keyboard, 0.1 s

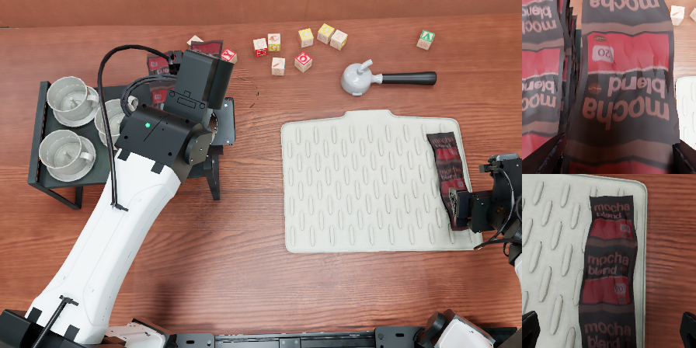R 389 800 258, -7 75 66, 99 0 11, 85. L -112 626 339, -5 81 58, 100 3 5, 57. Camera 895, -3 94 35, 100 3 0

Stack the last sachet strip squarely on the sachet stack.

R> f1 L> x41
